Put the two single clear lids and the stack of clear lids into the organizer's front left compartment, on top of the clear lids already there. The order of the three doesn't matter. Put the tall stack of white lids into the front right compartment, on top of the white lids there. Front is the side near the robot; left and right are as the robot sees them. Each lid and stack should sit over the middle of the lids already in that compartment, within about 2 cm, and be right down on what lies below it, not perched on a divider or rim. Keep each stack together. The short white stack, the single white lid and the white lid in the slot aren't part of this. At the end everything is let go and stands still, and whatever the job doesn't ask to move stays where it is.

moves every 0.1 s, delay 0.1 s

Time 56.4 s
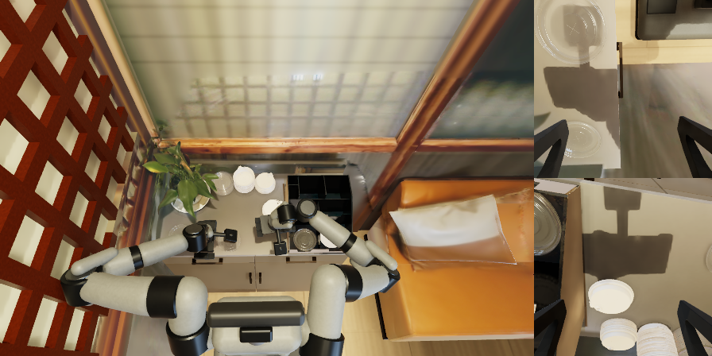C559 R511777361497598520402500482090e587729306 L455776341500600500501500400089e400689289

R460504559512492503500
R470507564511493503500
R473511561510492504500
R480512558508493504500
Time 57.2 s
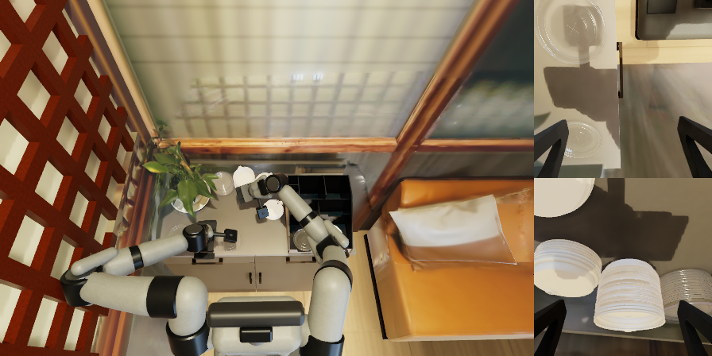C559 R492786404485589544406501465090e557734324 L455776341500600500501500400089e400689289

R498500504
hold
hold
R497508504
R493515508
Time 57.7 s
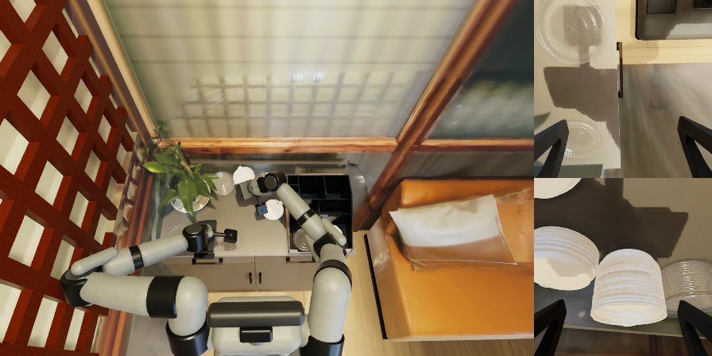C559 R491786407483588545406501465090e554732325 L455776341500600500501500400089e400689289

R490519512
R487518513
R488510516
R488503516e473470514
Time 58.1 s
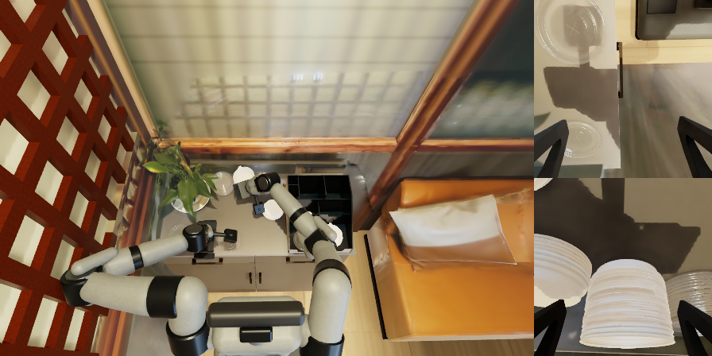C559 R489794412484588544406500465090e547729328 L455776341500600500501500400089e400689289

R490498514e476468513
R494493513
R495495511
R495498509
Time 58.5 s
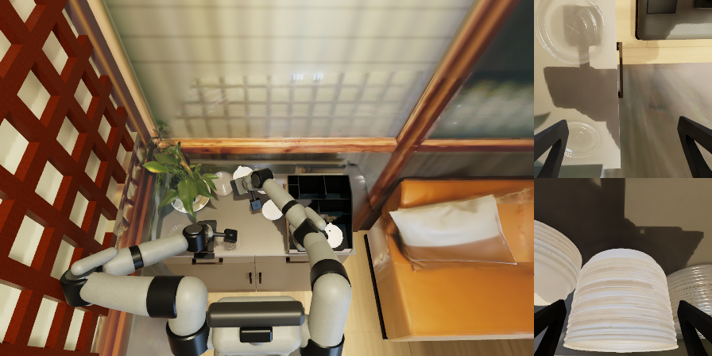C559 R486794417484588544407501464090e538720331 L455776341500600500501500400089e400689289

R496500504e480483503
R496498502e488487502
R498496501
hold
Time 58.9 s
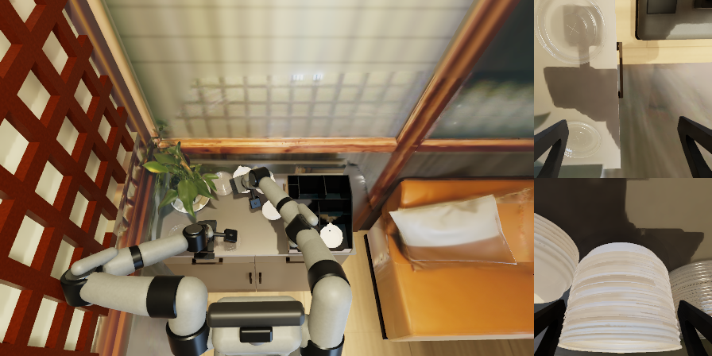C559 R485794419484588545407501464090e532715332 L455776341500600500501500400089e400689289

hold
hold
hold
R500500500499499500495
R500500501499500500495
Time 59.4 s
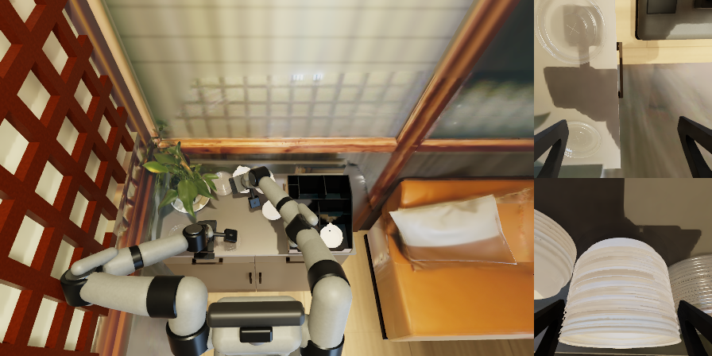C559 R484794419483588545407500464089e532715332 L455776341500600500501500400089e400689289

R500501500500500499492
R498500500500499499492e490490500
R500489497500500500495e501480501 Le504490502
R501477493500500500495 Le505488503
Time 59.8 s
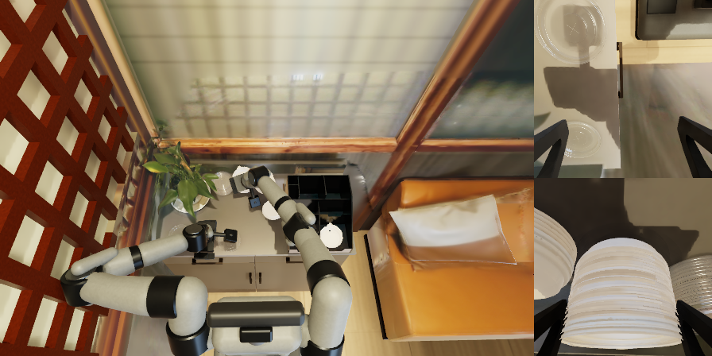C559 R484794418483588543407500464085e532713332 L455777341500600499502499400089e400689289

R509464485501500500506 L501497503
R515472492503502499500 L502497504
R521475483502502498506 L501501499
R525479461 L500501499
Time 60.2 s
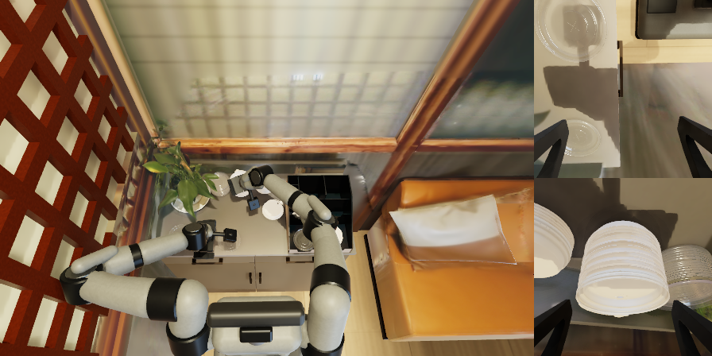C559 R484784410482588543407499463080e546706332 L455776341500600500502500400089e401687289

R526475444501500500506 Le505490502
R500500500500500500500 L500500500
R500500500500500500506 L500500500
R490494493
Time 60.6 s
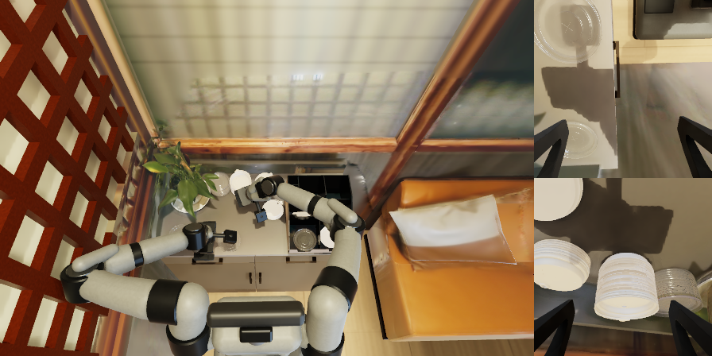C559 R490780398484589542407500464075e561702328 L455777341500600499502499400089e402685290

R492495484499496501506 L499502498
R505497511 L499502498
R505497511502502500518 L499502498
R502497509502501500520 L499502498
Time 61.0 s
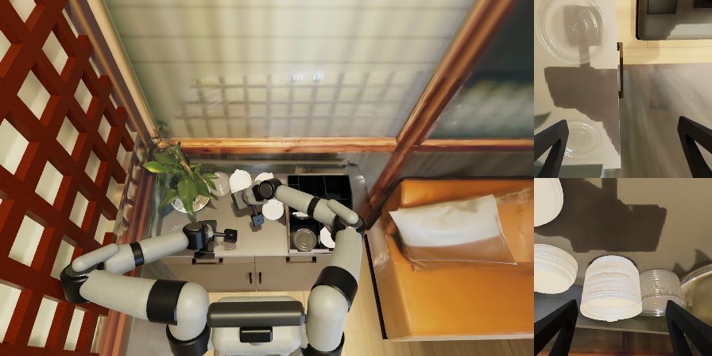C559 R486780392481590540408498461074e562702328 L455776341500600500501500400089e402685290

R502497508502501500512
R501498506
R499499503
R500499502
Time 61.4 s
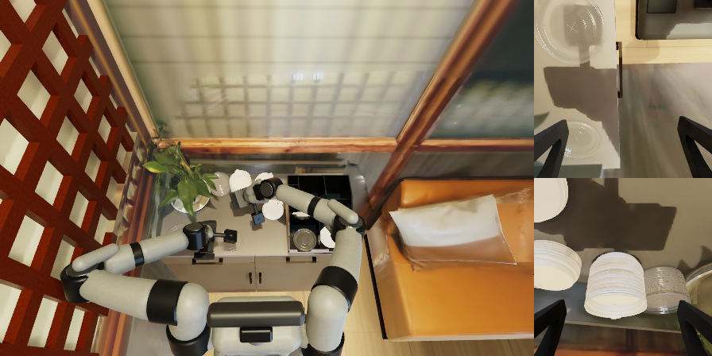C559 R487779394482589541408499462089e562702328 L455777341500600500501500400089e402685290

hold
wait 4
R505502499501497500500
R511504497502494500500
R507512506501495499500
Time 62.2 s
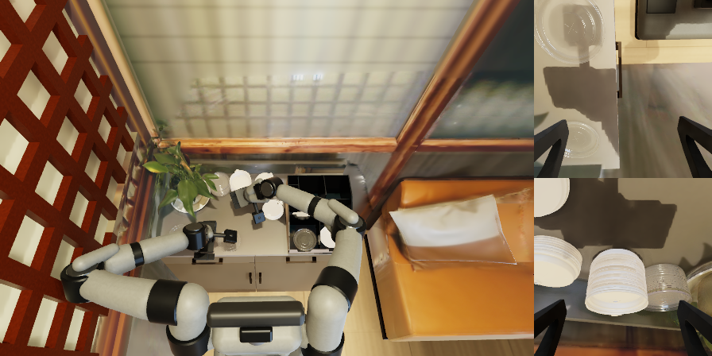C559 R488779395480588543409499460089e562703328 L455777341500600500502500400089e402685290

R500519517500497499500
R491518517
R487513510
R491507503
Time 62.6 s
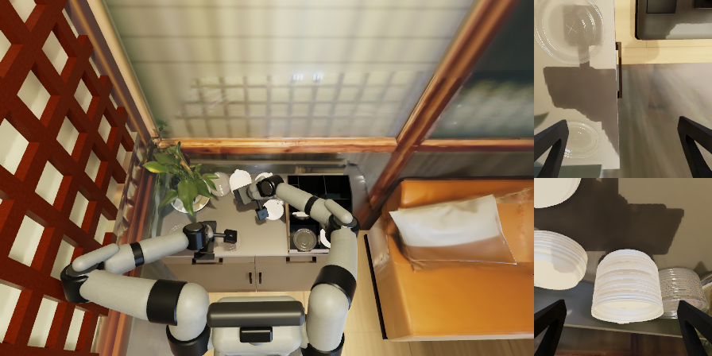C559 R489784401480588544410501457089e558705329 L455777341500600500502500400089e402685290

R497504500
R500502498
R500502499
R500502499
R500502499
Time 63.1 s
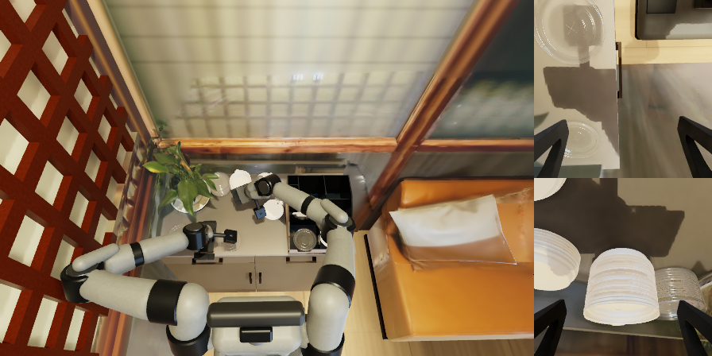C559 R487785402479588543410500456089e556706330 L455777341500600500502500400089e402685290

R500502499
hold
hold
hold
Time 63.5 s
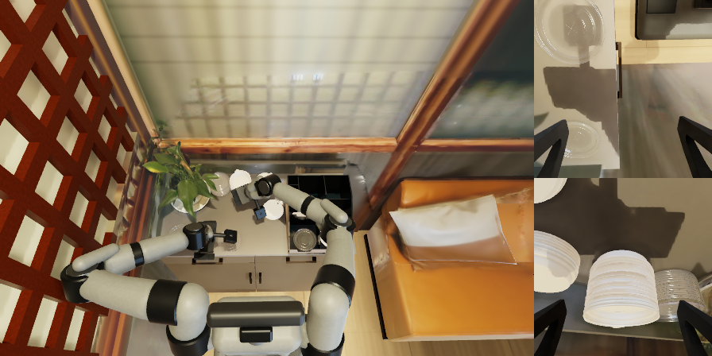C559 R487786402479588543410500456089e555707330 L455777341500600500501500400089e402685290

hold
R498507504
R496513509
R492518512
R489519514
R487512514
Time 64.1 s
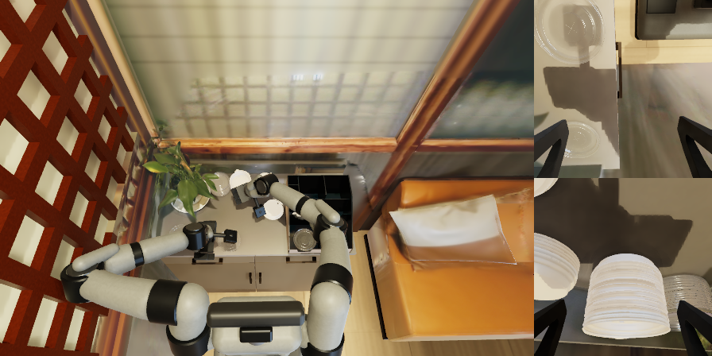C559 R486791407480588543410501456089e549709331 L455777341500600500501500400089e402685290

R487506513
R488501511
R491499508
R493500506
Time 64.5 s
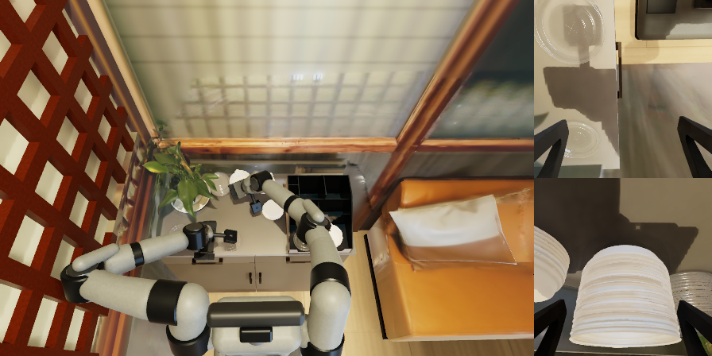C559 R483793412479588543410500456089e539711332 L455777341500600500501500400089e402685290

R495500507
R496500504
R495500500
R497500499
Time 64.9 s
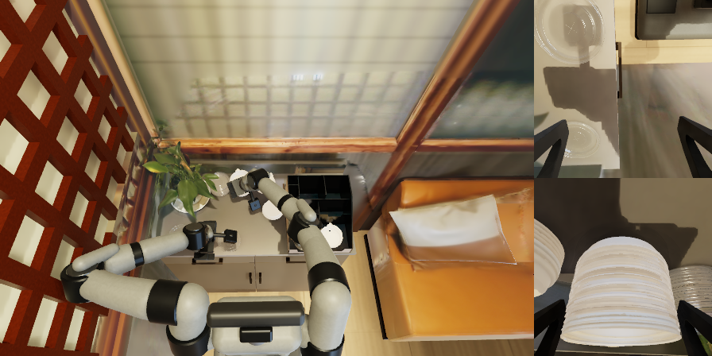C559 R481793415479588543410500456089e533710332 L455777341500600500501500400089e402685290

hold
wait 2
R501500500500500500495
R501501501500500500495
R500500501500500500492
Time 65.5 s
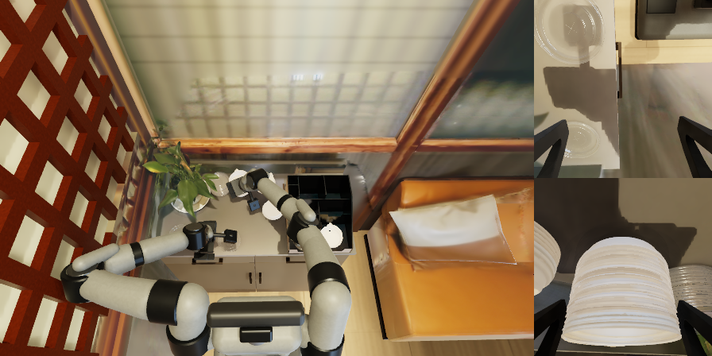C559 R481793415479588543410500456087e533710332 L455777341500600500501500400089e402684290

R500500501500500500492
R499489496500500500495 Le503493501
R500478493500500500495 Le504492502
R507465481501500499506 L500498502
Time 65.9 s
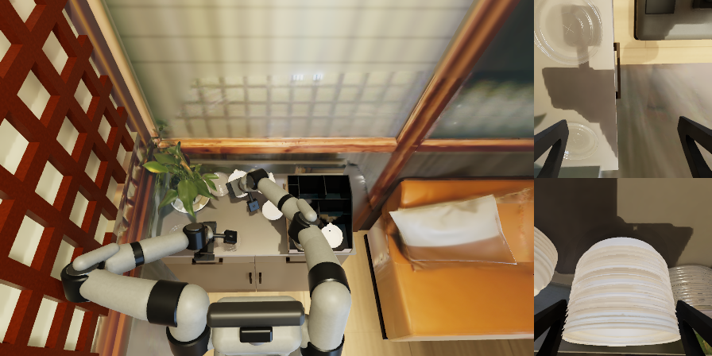C559 R480792412479589541410499456086e536709332 L455777340500600499502499400089e403684290

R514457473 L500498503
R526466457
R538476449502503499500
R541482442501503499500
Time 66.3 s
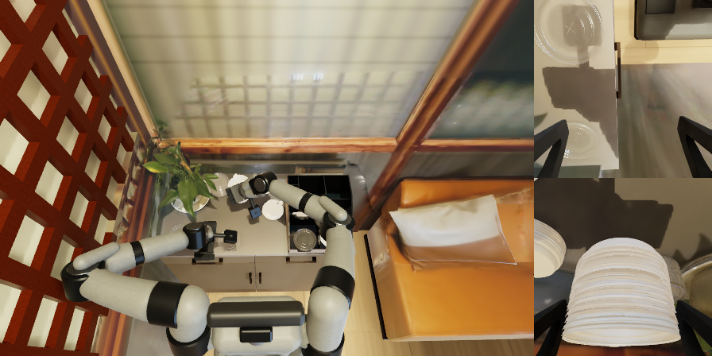C559 R484779396478588542411499455086e558702329 L455777341500600500501500400089e403683290

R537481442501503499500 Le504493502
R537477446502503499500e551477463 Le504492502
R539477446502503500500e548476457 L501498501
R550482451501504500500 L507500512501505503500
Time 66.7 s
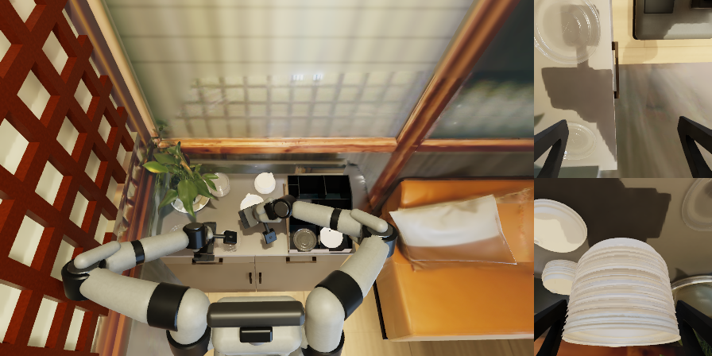C559 R497772371479588542410499456086e580692316 L455777340500600499502499400089e404681292

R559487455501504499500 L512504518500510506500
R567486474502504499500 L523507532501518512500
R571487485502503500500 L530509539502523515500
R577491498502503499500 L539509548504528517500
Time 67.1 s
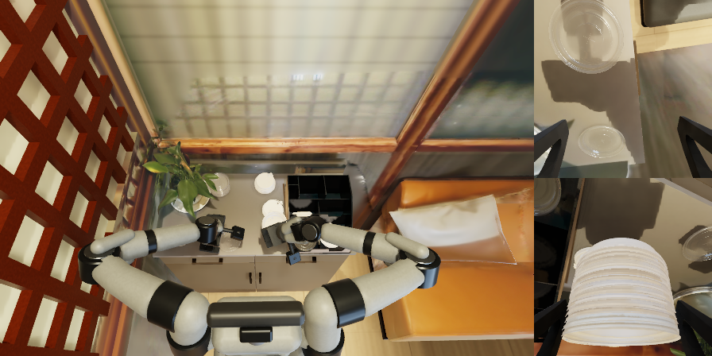C559 R520768354480589542409498459086e595682295 L460779350489599502485500401089e411684302

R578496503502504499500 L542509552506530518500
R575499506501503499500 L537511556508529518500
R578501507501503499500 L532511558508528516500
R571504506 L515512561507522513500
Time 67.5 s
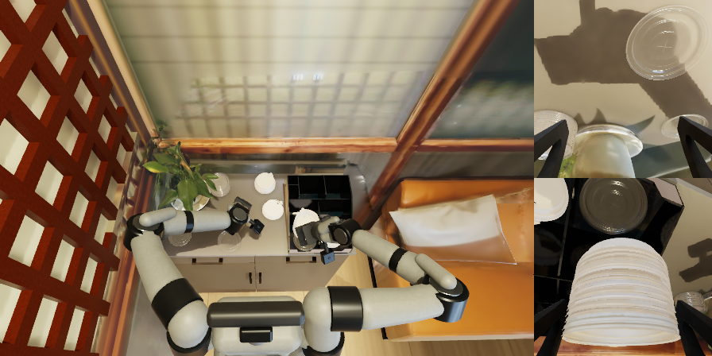C559 R549767355481588543408499462086e599674278 L475783373471594520447501415089e431687319

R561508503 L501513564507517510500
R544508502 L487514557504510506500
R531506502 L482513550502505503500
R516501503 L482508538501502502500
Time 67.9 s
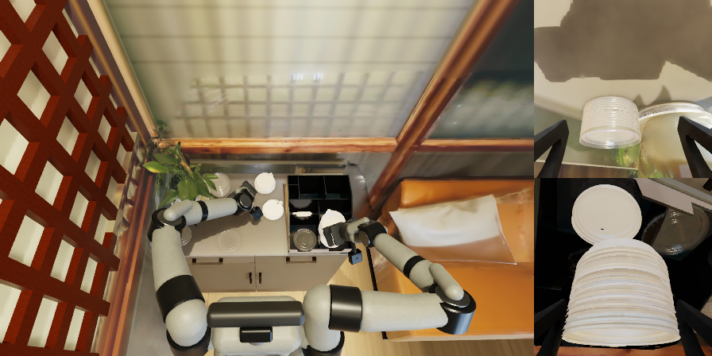C559 R571770355482589543407499463086e600673273 L474788397465588533431500427089e441693325

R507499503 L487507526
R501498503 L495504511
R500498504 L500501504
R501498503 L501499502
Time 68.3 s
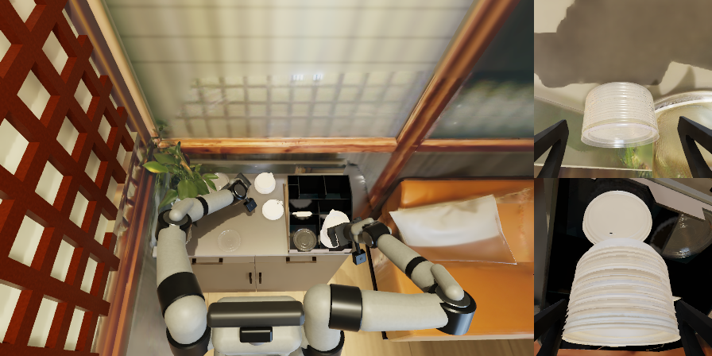C559 R573771355483589543407499464086e600673273 L469791406464587533431500427089e444697327

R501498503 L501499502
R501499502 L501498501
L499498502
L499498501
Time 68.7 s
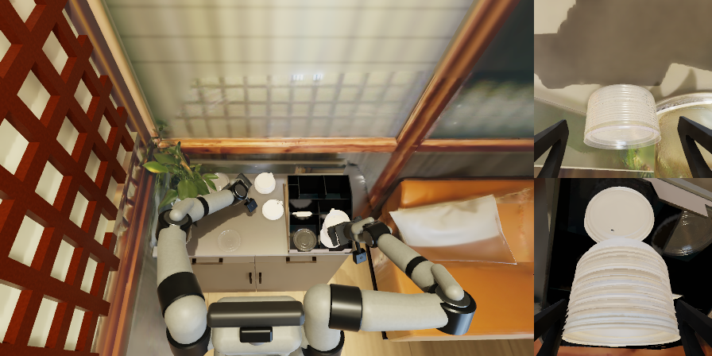C559 R573771356483588544407500464086e600673273 L470791406465587534431500428089e444697327

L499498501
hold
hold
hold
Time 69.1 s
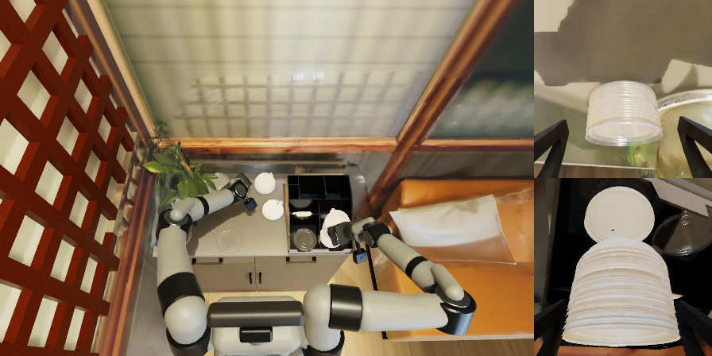C559 R574771356483588544407500464086e600673273 L469790407464587534430500428089e444697327

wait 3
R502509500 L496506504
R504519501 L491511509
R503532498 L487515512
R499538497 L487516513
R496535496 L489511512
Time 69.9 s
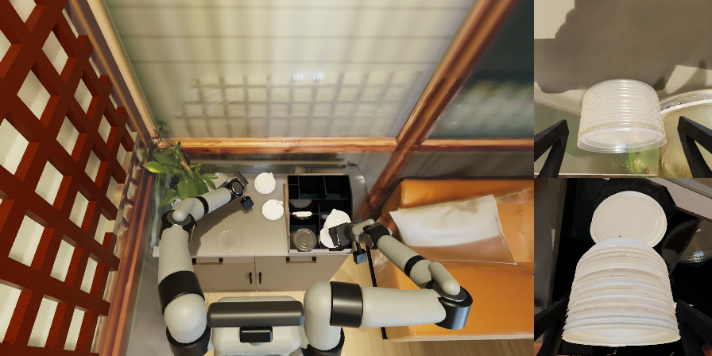C559 R576777358483587545407500464086e601676276 L465794410464587534431499428089e446700328

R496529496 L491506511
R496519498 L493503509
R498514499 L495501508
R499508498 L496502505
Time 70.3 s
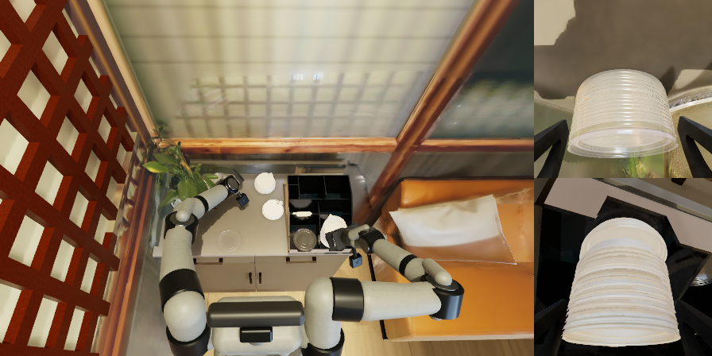C559 R574787357482588545407500463086e601681280 L461796415464587534431500428089e448702328

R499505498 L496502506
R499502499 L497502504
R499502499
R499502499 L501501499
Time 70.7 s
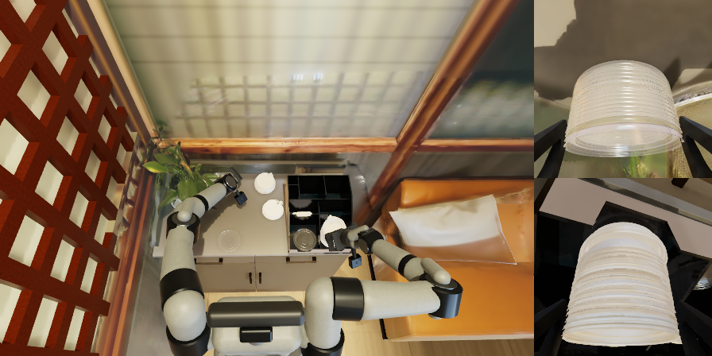C559 R574788357482588544407500463086e601682281 L459796416464587534431500428089e449703329

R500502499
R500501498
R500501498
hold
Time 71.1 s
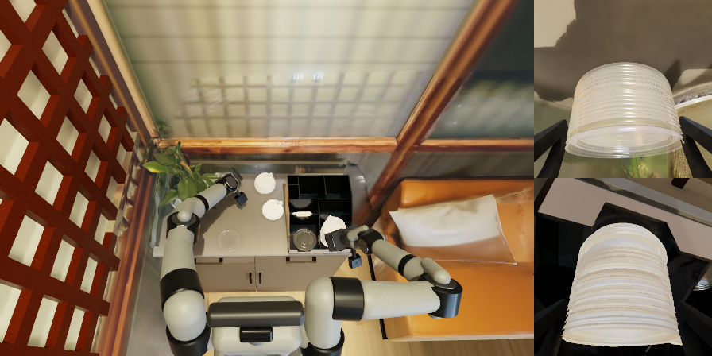C559 R574788357482588544407500463086e601682281 L459796416464587534430500428089e449703329

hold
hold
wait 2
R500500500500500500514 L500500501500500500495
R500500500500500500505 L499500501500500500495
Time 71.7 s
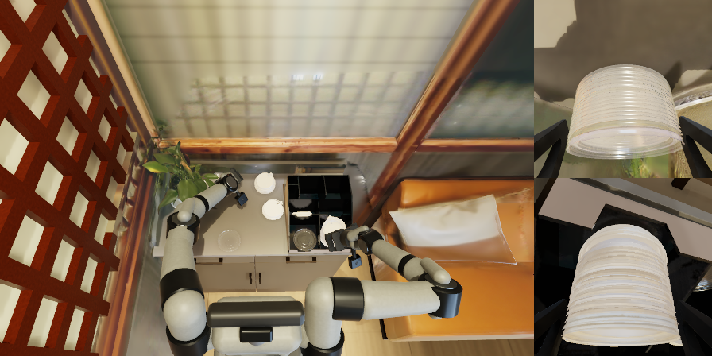C559 R574788357483588544407500464086e601682281 L460796416465587534430500429089e449703329

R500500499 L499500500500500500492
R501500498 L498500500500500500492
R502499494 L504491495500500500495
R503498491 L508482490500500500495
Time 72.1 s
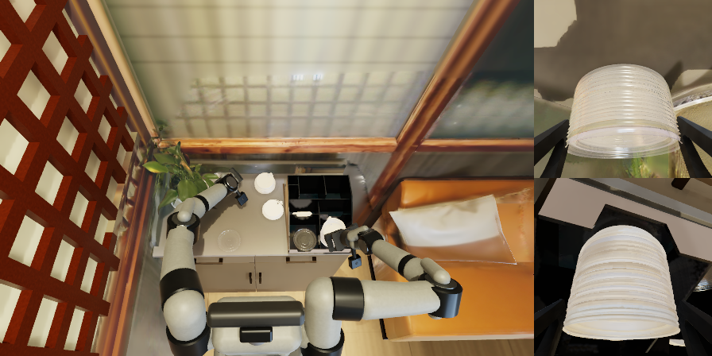C559 R575789357483588544407500464089e601682281 L460796416465587534430500429085e448702328

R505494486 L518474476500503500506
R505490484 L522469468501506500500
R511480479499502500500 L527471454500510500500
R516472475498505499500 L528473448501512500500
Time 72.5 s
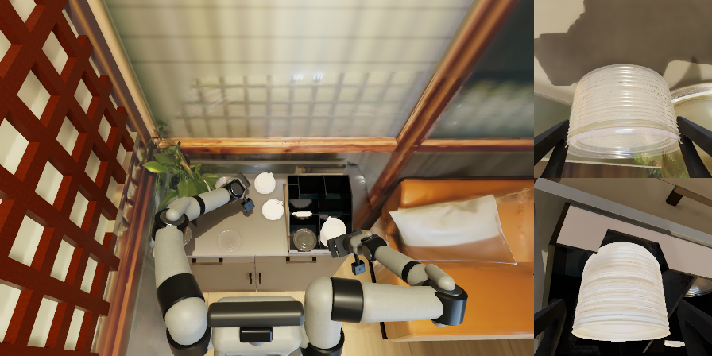C559 R577787350483589543407500464089e601679276 L470788404469588537424500435085e442693325

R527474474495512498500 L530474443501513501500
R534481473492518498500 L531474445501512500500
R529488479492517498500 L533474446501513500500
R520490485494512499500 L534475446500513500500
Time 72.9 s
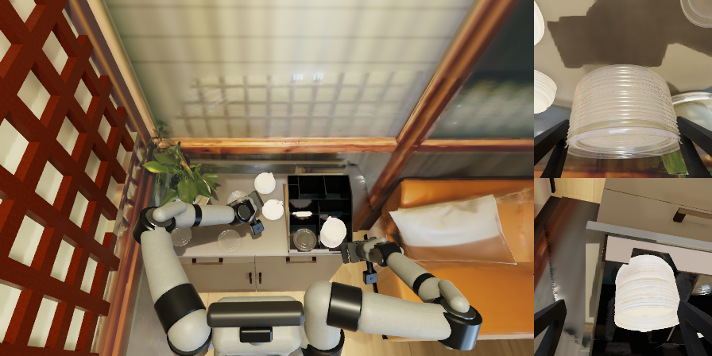C559 R588779340493593537402500481089e600671265 L485779381477587543412501452085e437680320

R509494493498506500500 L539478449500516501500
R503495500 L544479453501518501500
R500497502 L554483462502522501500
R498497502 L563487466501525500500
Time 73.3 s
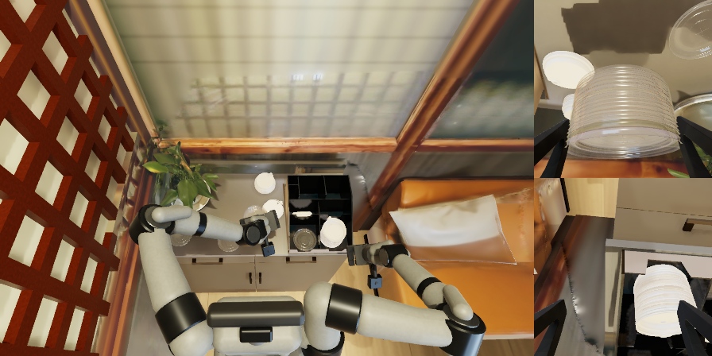C559 R592778336497594534401501489089e599670262 L502771361488588547404501473085e440672318

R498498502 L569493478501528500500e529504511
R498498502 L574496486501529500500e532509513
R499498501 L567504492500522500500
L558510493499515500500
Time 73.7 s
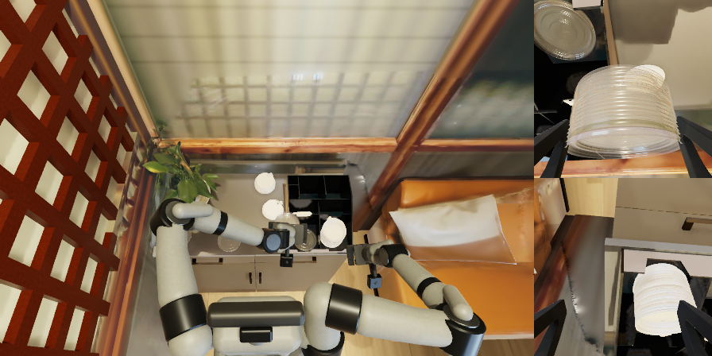C559 R592778336496594534401500489089e599670262 L528768354505587550400500509085e452673322

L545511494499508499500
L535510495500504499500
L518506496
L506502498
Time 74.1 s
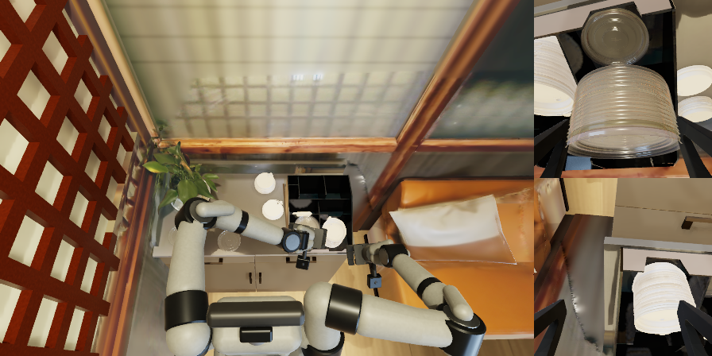C559 R591777336496594534401500489089e599670262 L545772352511587548402501520085e462679325

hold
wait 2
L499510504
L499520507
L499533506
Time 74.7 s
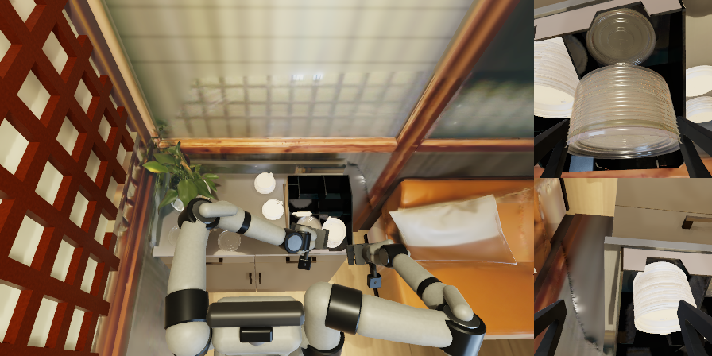C559 R592777336496594534401500489089e599670262 L545774353510587549402500520085e464681326

L502539500
L505534497
L506527497
L506518498
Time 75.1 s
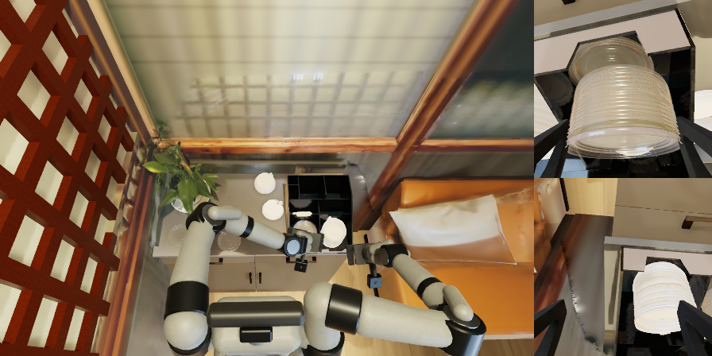C559 R592777336496594534401500489089e599670262 L544788354509587548402499520085e467689328

L506512499
L504506499
L503502500
L502500500
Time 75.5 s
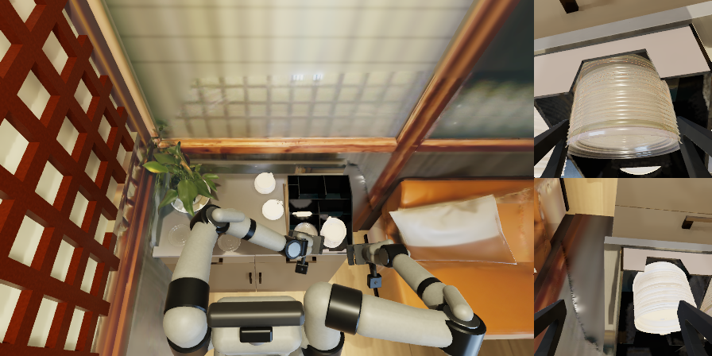C559 R592777336496594534401500489089e599670262 L545792354509587548402500520085e469693328

L502500500
hold
hold
hold
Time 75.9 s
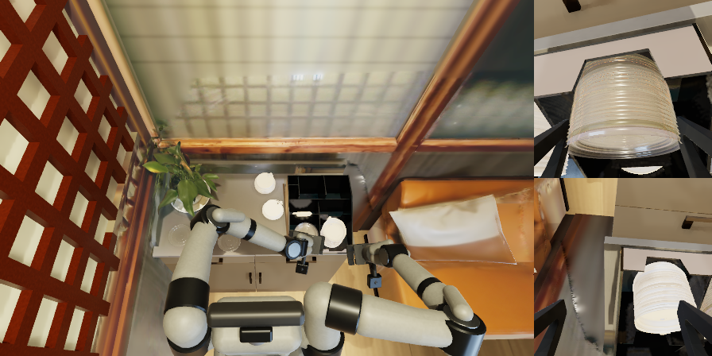C559 R592777336496594534401500489089e599670262 L545792354510587548402501520085e469693328

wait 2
L500500500500500500514
L500500500500500500505
L500500499
L500500498
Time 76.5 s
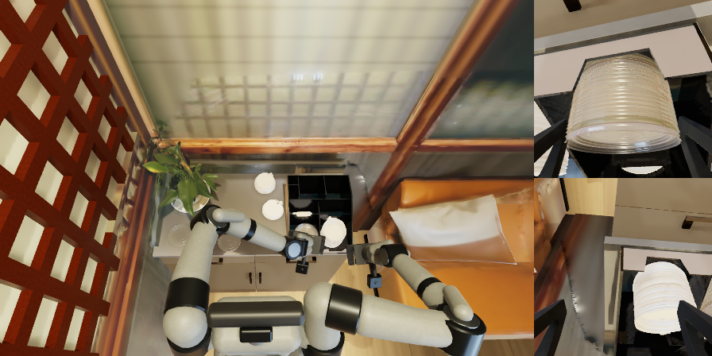C559 R592777336496594534401500489089e599670262 L545792354510587548402501520089e469693328

L498499493
L497497489
L495492483
L493488483
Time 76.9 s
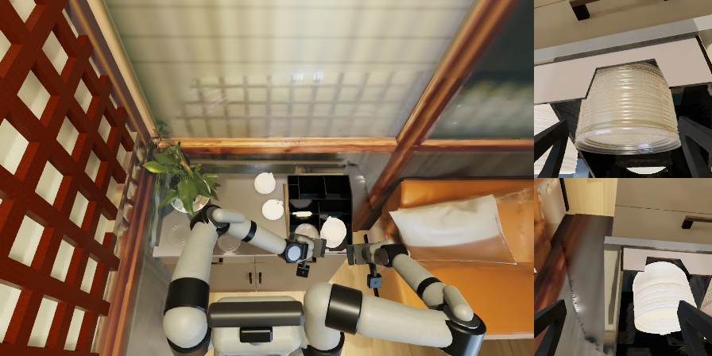C559 R592777336496594534401500489089e599670262 L546791350512587548402502521089e468692328

R487501500 L480480482499494502500
R474501500499499500500 L468474481497490502500
R452502500 L445478489493483503500
R440504498498497500500 L430483498492478502500
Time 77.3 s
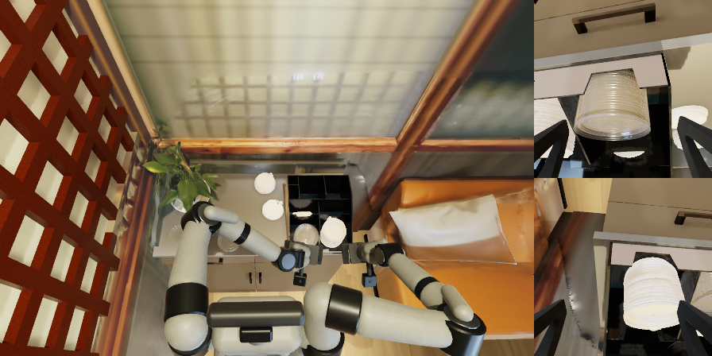C559 R585777337497594535401501490089e599670263 L539784341509589545401503514089e462686327

R427505497498496501500 L419494503493479502500
R427503499499497500500 L418502503494483502500
R425504499499497501500 L420509501494487501500
R423505499498496501500 L423509501496489500500
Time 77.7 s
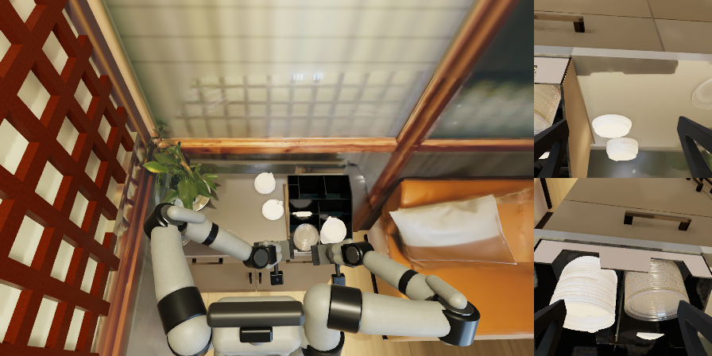C559 R558777337497594534401501487089e600673270 L510782341497592538401502489089e442679321

R423508497498496501500 L423510500496490501500
R421510496498496501500 L425510500496491500500
R422514496497495501500 L427508502497491499500e455493461
R422516496497495501500 L425509501497491499500e457496459
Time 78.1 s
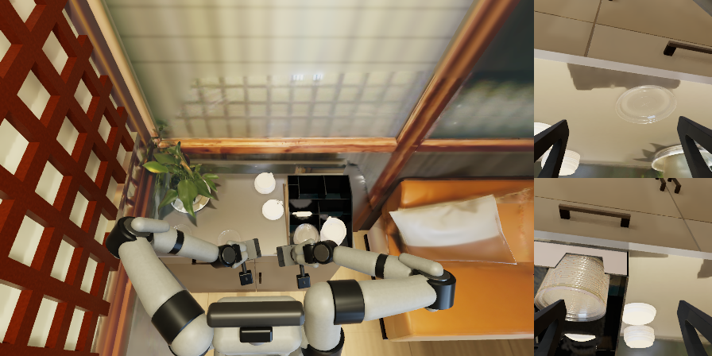C559 R528780336496595532401501483089e598684288 L480787340493595532403501477089e425674309

R423521496497495501500 L423511501496490499500
R426524497497495500500 L423513498496490500500
R425526497497495500500e451553550 L426512501497490500500
R424526497497494501500 L427512504497491499500e477507469
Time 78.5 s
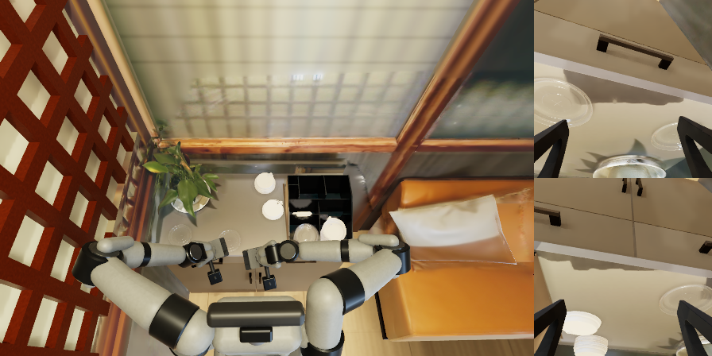C559 R499788335494596529403501477089e586703310 L450792340491596527406501465089e412673295

R435528509498495501500 L441517513497493499500e482516485
R446531520498497500500 L453524517497494499500
R467527524 L476524515497498499500
R482521520 L491518516
